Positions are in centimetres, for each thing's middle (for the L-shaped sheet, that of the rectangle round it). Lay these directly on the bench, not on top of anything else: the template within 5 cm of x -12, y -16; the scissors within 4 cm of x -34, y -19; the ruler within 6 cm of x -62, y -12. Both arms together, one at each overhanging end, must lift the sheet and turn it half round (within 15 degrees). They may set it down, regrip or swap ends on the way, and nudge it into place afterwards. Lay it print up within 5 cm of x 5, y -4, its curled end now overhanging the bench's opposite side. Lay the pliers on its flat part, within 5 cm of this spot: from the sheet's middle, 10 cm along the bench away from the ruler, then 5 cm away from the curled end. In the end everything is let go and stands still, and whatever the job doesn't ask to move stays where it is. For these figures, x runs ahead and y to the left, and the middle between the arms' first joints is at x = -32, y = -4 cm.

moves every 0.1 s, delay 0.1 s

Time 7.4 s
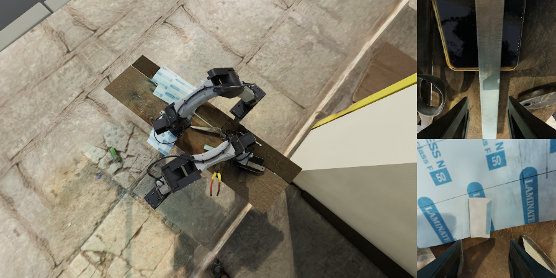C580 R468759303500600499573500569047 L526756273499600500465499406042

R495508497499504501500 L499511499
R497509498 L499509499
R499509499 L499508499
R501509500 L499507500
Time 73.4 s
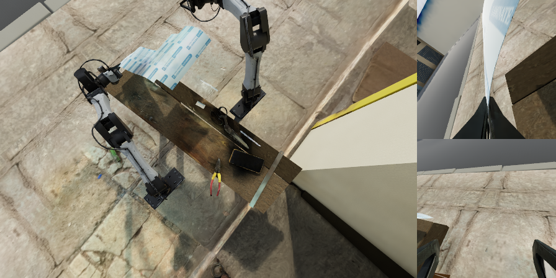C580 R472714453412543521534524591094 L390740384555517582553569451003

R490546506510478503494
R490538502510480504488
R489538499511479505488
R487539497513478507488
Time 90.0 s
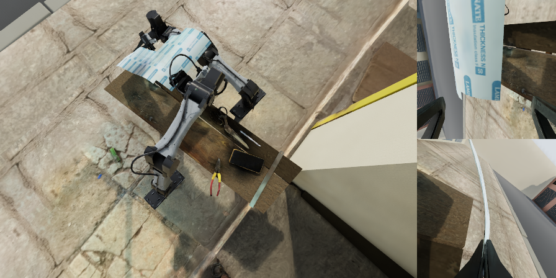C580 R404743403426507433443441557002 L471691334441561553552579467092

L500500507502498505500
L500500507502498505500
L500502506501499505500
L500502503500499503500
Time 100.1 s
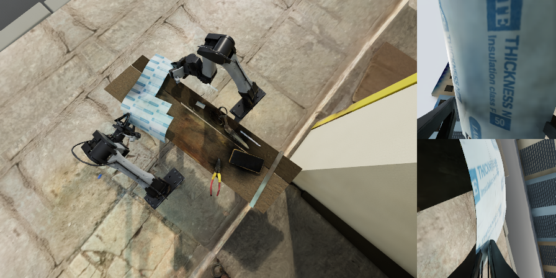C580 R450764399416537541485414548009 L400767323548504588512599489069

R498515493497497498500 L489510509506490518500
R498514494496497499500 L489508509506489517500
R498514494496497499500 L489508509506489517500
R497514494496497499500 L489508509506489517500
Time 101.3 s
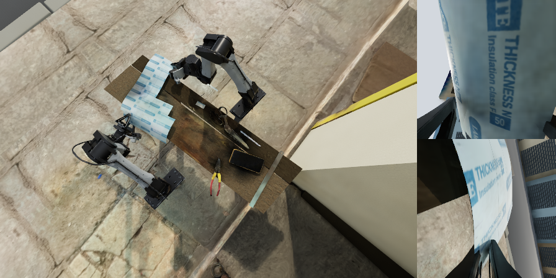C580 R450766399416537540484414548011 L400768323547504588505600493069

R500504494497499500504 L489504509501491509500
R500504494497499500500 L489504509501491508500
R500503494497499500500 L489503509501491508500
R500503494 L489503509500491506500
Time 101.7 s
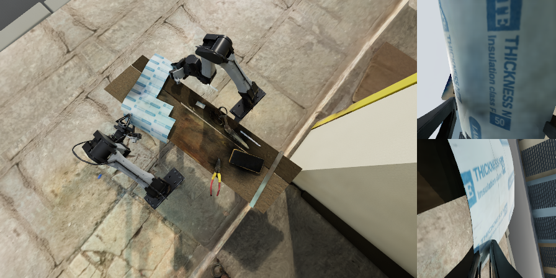C580 R450767399416538540484414548012 L400768323547504588502600494069

R500502494 L489503509500491506500
R500502495 L489503509500491506500
R500502495 L489503509500491506500
R500502495 L489503509500491506500
R500502495 L489503509500491506500
R500502495 L489503509500491506500
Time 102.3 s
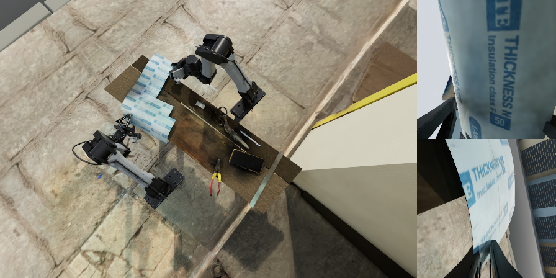C580 R450767399416538540485414549012 L400768323547504588502600495069

R500502495 L489503509500491506500
R500502495 L489503509500491506500
R500502495 L489503509500491505500
R500501496 L489503509500491505500
R500501496 L489503509500491505500
R500501495 L489503509500491505500
R500501496 L489503509500491505500
R500501496500498499540 L489503509500491505530
R500501496500498499540 L489503509500491505530
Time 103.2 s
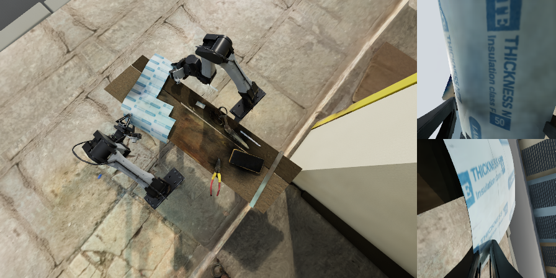C580 R449768396415540535483417554030 L400769323547504588497600497081

R502496506505501500521 L487501508498490501516
R505493521508506500500 L481499506497489498500
R505493521509506500500 L482498505496489497500
R505493520509506500500 L485498504496491497500
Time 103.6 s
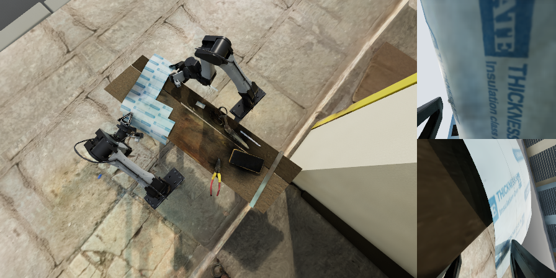C580 R449769392414541530481419555051 L401770325545505589494600497097

R511491517508506499500 L488501502497494497500
R518490511507506499500 L490503502499496498500
R525487506505506499500 L490504498
R528480505505506500500 L490506495500498499500
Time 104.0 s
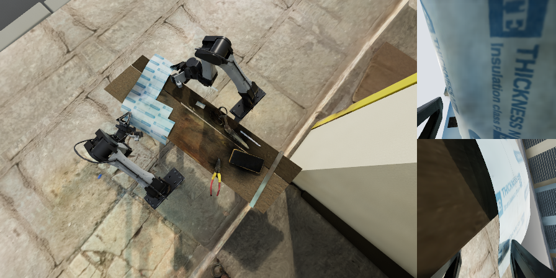C580 R453770391414542530479418554051 L399771326541506591496600495097

R526472505506506501500 L486507488500497499500
R525469505506506502500 L483505483500497500500
R523460505504506504500 L482503479500497500500
R521453505502507506500 L484502477501498501500
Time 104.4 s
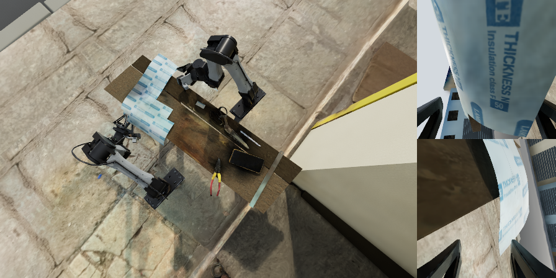C580 R462765387415543531478419554051 L393772321535507594498600493097

R520449502500506507500 L489499479
R520451498497506507500 L492498481502501501500
R521453495496506507500 L494497483502501502500
R514464500498506506500 L497496488502502502500
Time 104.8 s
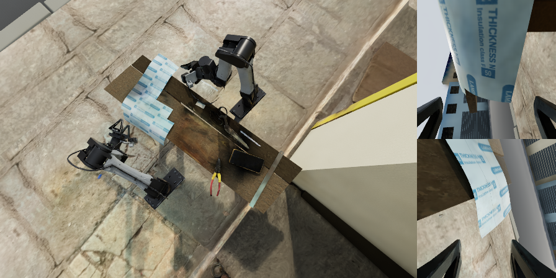C580 R469750383414541530483421558051 L388774314530507595499600492097

R513469494498504505500 L496494489502502503500
R516474485496502503500 L494491489503502503500
R519469478495501504500 L491487486504501505500
R510471486498502506500 L493486490504502504500
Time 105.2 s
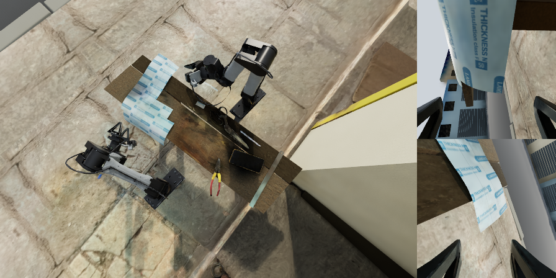C580 R474745377414543527482424563051 L386775311529508595501600492097

R506476483498500504500 L496477495504503505500
R507485476497498500500 L498470498503503504500
R508481469497496500500 L497464499504503505500
R505481482 L497470499504503505500
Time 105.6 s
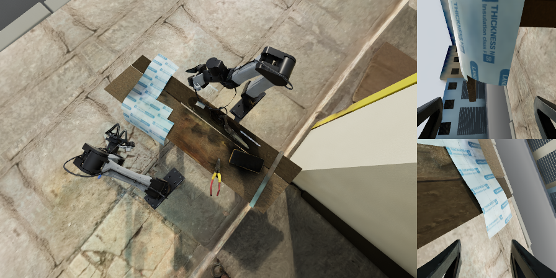C580 R476741366412545517476428566051 L385770310528508596500600492097

R503484482500498501500 L499472499503503503500
R502489477499496498500 L501470499502503502500
R500485470500494498500 L499463499503503503500
R496480483501498502500 L499468500504503505500
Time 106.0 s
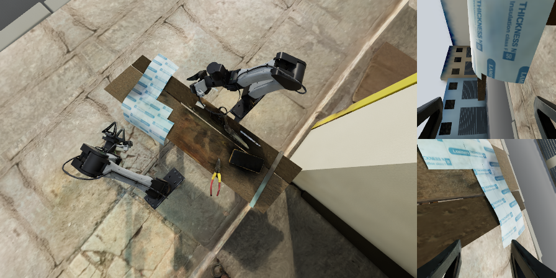C580 R479741354414551504464434565051 L384763310528508596500600492097

R493475484502498503500 L500475499503503504500
R493475480502496501500 L502480498502503501500
R493474472501494500500 L502478499503503503500
R492472471501493501500 L501480499503503503500
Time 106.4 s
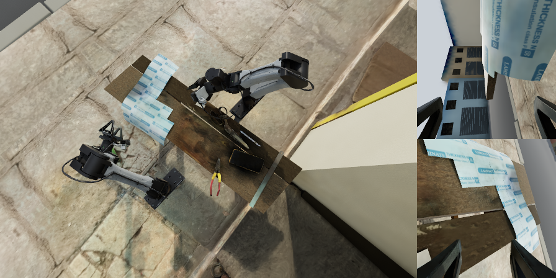C580 R479740343417556492452438562051 L383759310528508596499600492097

R493472470501493500500 L501484499503503502500
R494474471501494500500 L502488498502503501500
R495474470501494500500 L502489498502503501500
R496476470500494499500 L502489498502503502500
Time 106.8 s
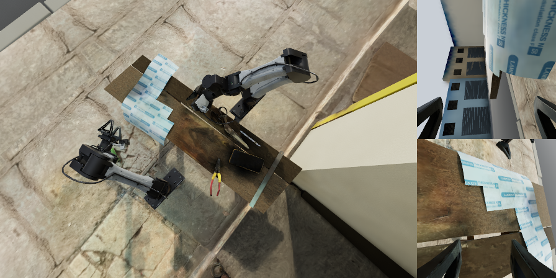C580 R481737328424561478438443554051 L383758310528508596500600492097

R497479471500494498500 L502488499503503503500
R498482470500494497500 L501489499503502503500
R500484468500494496500 L501494499
R500484468500494496500 L501498499
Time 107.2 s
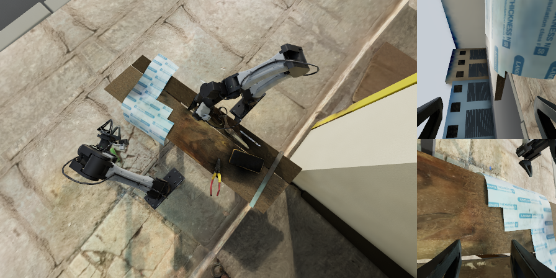C580 R484736315434567467426450545051 L384755310530506595496600495097

R501484468500495496500
R503485467500495496500
R504487467500494495500
R506488467500495495500
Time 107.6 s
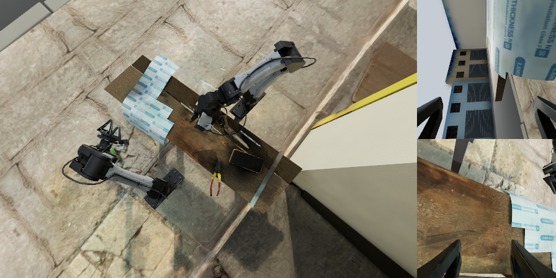C580 R488736302447574459416459535051 L384755310531506595497600495097

R508489466500495494500
R510490465499495494500
R502489477499498497500
R505490478499498496500
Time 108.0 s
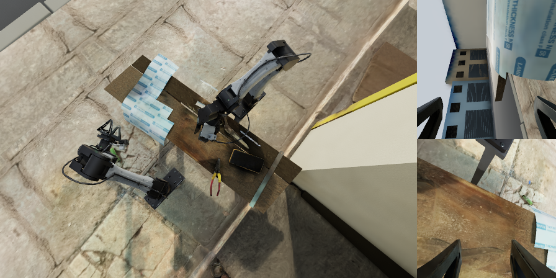C580 R494737290460579454409469526051 L384755310531506595497600495097

R509492474500497494500
R514493466499495493500
R506492476499498496500
R508493477499499495500
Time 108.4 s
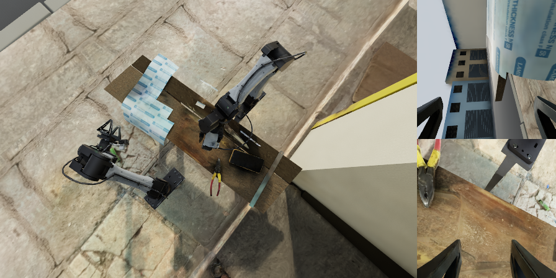C580 R501739281472583452404479519051 L384755310531506595497600495097

R512495475500498494500
R518497468501497492500
R510495477500499495500
R509498478500500495500
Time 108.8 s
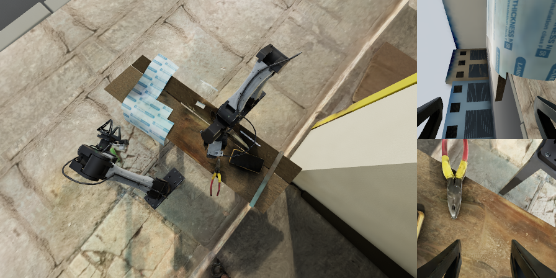C580 R509741272485587452401491513051 L384755310531506595497600495097

R512501477501500494500
R517505473502499493500
R512508475501500495500
R504508479501501497500
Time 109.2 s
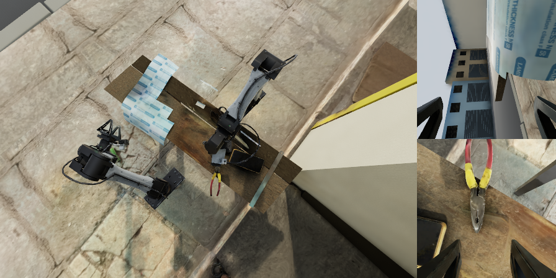C580 R516746266496589455400500509051 L384755310531506595497600495097

R498507482
R494503483499502502500
R492501485498502503500
R490500487498502504500
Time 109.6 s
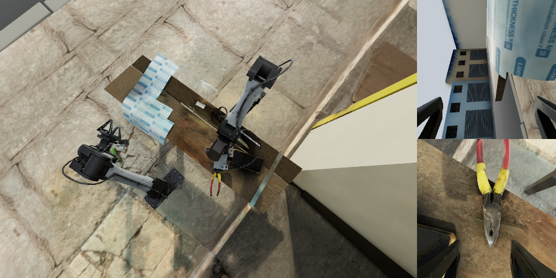C580 R519751262500590456401504509051 L384755310531506595497600495097

R490499489498502504500
R490499491499501504500
R490500491499501504500
R490500491499501504500
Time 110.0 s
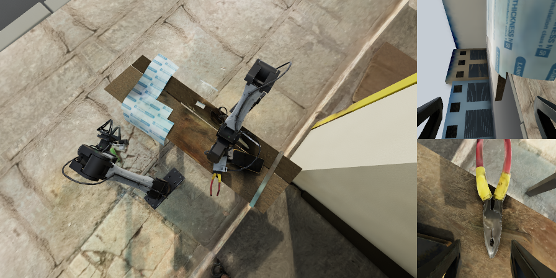C580 R518754260500590456401505509051 L384755310530506595497600495097

R491499491499501504500
R491497493499501504500
R491494494499501505500
R490493495499501505500
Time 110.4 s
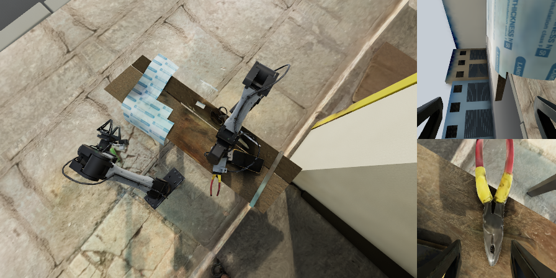C580 R518755260500590456401505509051 L384755310530506595497600495097

R490493495499501505500
R490493495499502505500
R490493495499502505500
R491493496500501504500
R492494497500501504500
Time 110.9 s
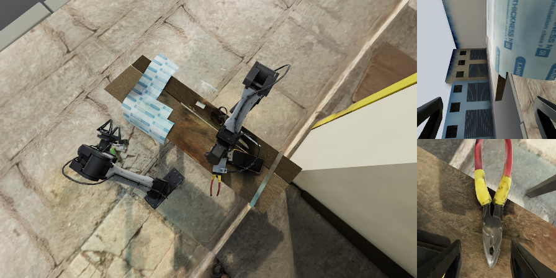C580 R518754258499589455401503510051 L384755310530506595497600495097

R495497499
R498500502
hold
hold
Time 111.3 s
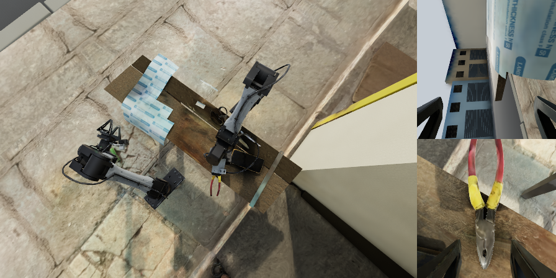C580 R516753258496589455401501511051 L384755310530506595497600495097

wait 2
R501504496
R500508492500501500500
R500512488
R498514486
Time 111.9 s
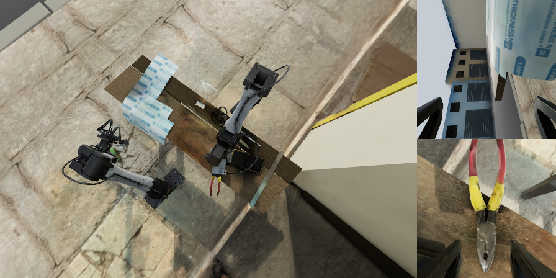C580 R517755256496589455400500510051 L384755310530506595497600495097

R498513488
R497512491
R497510493
R497509494
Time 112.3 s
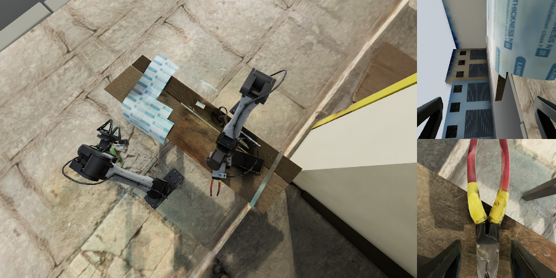C580 R516760254496589456401500510051 L384755310530506595497600495097

R498508494
R498508494
R499506495
R499504497
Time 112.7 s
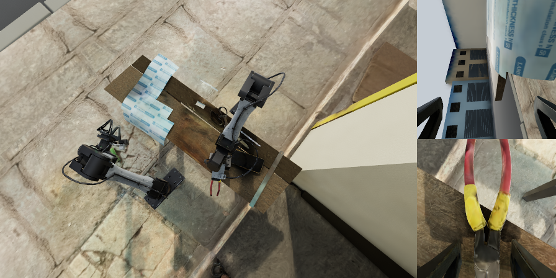C580 R516761253496590456401500510051 L384755310530506595497600495097

R498501497
R498501497
R498501497499502499491
R498502498499502499491
R499502498499502499482
